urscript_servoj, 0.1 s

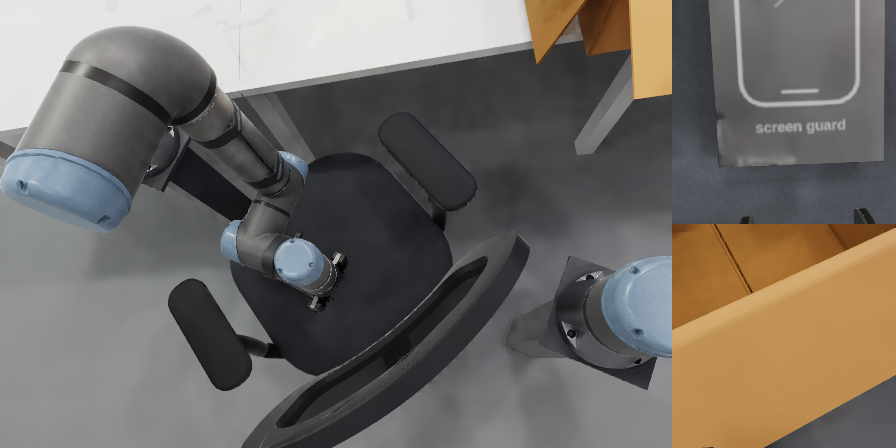R joints -72 -55 -112 -78 82 16, 376 -537 413, 45 -2 -89, -1 -100 2, 88. L joints -177 -139 -126 -5 90 186, -113 14 -206, 0 0 -100, 100 -7 0, 52. Camera -162 -254 833, 17 30 -94, 40 -89 -21
servoj([-1.2633, -0.9514, -1.9567, -1.3624, 1.4228, 0.2710]) # right
rq_move(0) # right
servoj([-3.0909, -2.4248, -2.1983, -0.0887, 1.5698, 3.2482]) # left
rq_move(103) # left

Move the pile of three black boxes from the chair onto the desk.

servoj([-3.0913, -2.4427, -2.1915, -0.0785, 1.5698, 3.2516]) # left
rq_move(102) # left
